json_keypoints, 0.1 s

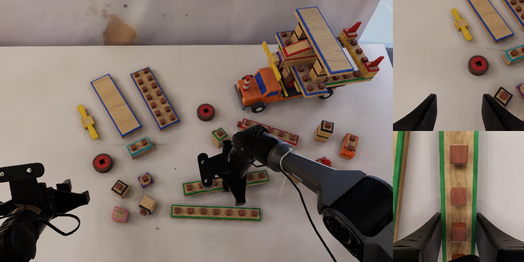R 308 -29 20, -4 16 -99, 99 16 -1, 31. L 240 336 190, 68 8 -73, 12 -99 0, 44. Camera 10 47 845, 48 0 -88, -1 -100 0
{"right": {"points": [312.8, -48.1, 138.2, 283.0, -32.8, 20.2, 333.5, -24.7, 19.6]}, "left": {"points": [158.2, 326.3, 277.3, 243.3, 303.7, 189.6, 235.7, 367.6, 189.4]}}

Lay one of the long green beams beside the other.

{"right": {"points": [313.4, -47.6, 142.0, 300.2, -28.6, 23.8, 319.9, -25.3, 23.9]}, "left": {"points": [158.2, 326.1, 277.2, 243.3, 303.1, 189.4, 235.6, 367.8, 189.2]}}
